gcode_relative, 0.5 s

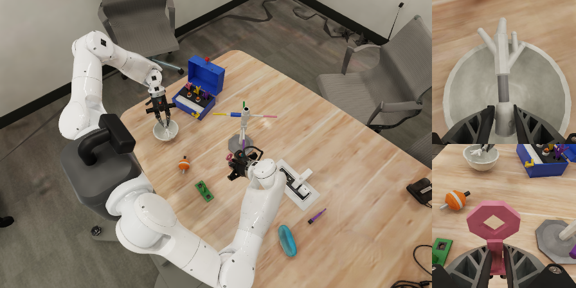R 385 -104 188, -3 73 -68, 99 11 8, 12. L 299 320 64, -21 -47 -86, -94 34 4, 18. Camera 44 -447 1146, 31 41 -86, 79 -61 0

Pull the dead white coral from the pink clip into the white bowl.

T1 G91 G1 X0.0 Y0.0 Z0.0 A0.0 B0.0 C0.0 S0.0
T2 G91 G1 X0.3 Y-0.4 Z-13.0 A0.0 B0.0 C0.0 S12.9
